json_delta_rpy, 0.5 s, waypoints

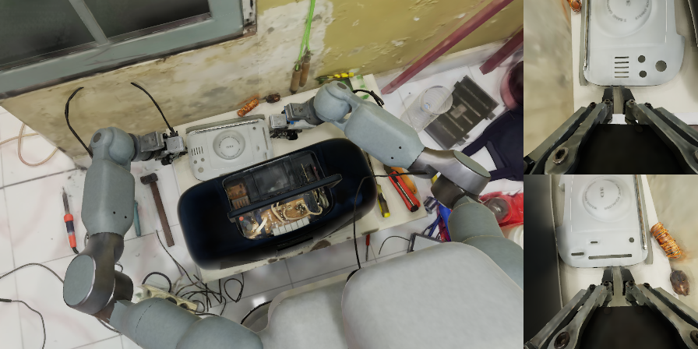R 536 -7 24, 15 49 -86, 99 -10 12, 11. L 559 266 23, 12 -49 -86, -98 6 -17, 11. Camera 133 140 1192, 24 -7 -97, -27 -96 0

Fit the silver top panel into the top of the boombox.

{"right": {"position": {"x": -3.9, "y": 72.1, "z": 9.9}, "rotation": {"roll": 1.6, "pitch": -0.3, "yaw": 1.0}}, "left": {"position": {"x": 0.8, "y": 37.7, "z": 5.2}, "rotation": {"roll": -1.5, "pitch": -0.3, "yaw": -1.3}}}
